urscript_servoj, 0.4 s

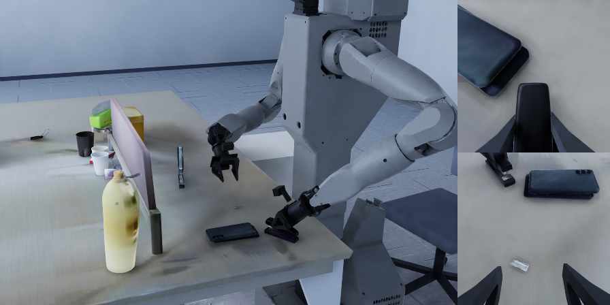R joints 2 -39 31 112 -4 -18 55, 372 -33 109, 3 83 -55, 100 -3 0, 55. L joints -13 79 -44 -116 38 0 8, 306 249 44, 39 -64 -67, -85 -52 0, 27. Camera 1019 1694 887, -33 -88 -34, -94 35 0
servoj([0.0379, -0.6853, 0.5339, 1.9614, -0.0723, -0.3225, 0.9660]) # right
rq_move(99) # right
servoj([-0.2271, 1.3718, -0.7684, -2.0319, 0.6549, 0.0070, 0.1373]) # left
rq_move(178) # left

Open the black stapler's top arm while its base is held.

servoj([0.1034, -0.8315, 0.3420, 1.9357, -0.2180, -0.2452, 1.0253]) # right
rq_move(95) # right
servoj([-0.2359, 1.3623, -0.7602, -2.0313, 0.6765, 0.0227, 0.0921]) # left
rq_move(187) # left
